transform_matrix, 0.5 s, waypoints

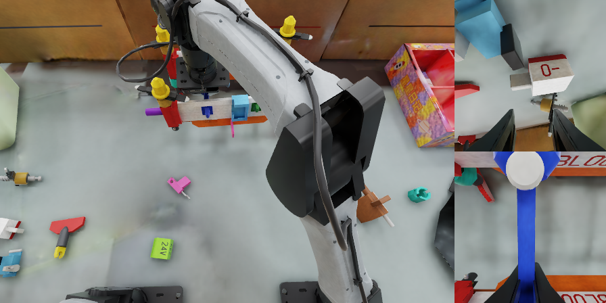R 434 45 143, 27 0 -96, 5 -100 1, 10. L 128 493 79, 53 5 -84, 16 97 16, 36. Camera 80 6 553, 43 -1 -90, -3 -100 0
right matrix: 0.963 0.047 0.265 0.434 0.048 -0.999 0.003 0.045 0.265 0.010 -0.964 0.143; gripper: 0.010
left matrix: -0.831 0.161 0.532 0.128 0.222 0.974 0.051 0.493 -0.510 0.161 -0.845 0.079; gripper: 0.036

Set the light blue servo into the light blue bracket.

right matrix: 0.965 0.039 0.260 0.434 0.041 -0.999 -0.003 0.043 0.260 0.013 -0.966 0.144; gripper: 0.000
left matrix: -0.863 0.034 0.503 0.090 0.043 0.999 0.006 0.490 -0.503 0.027 -0.864 0.069
